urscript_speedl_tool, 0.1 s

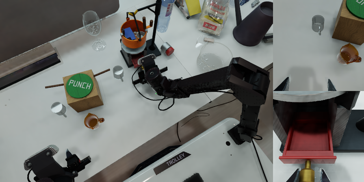R 34 733 408, -37 49 79, 90 0 43, 17. L -227 564 10, -39 64 66, 86 0 51, 43. Camera 771, 0 93 37, 100 -1 0

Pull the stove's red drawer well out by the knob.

speedl(in_tool([-0.051, 0.001, -0.091, 0.00, 0.00, 0.00]), a=5) # right
rq_move(239) # right
speedl(in_tool([0.000, 0.000, 0.000, 0.00, 0.00, 0.00]), a=5) # left
rq_move(124) # left
